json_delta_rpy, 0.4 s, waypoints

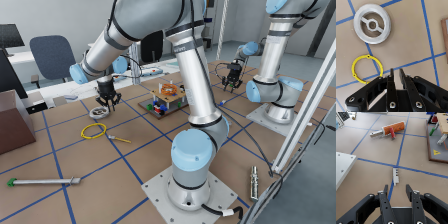R 333 -350 71, -15 57 -81, 97 25 0, 48. L 580 401 99, 0 0 -100, -31 -95 0, 19. Camera -235 641 579, 66 -52 -54, -63 -78 -1

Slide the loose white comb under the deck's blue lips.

{"right": {"position": {"x": 1.0, "y": 0.9, "z": 0.1}, "rotation": {"roll": -0.6, "pitch": 0.6, "yaw": -0.3}}, "left": {"position": {"x": -23.2, "y": 65.8, "z": -21.3}, "rotation": {"roll": 0.0, "pitch": 0.0, "yaw": -7.7}, "grip": 0.23}}
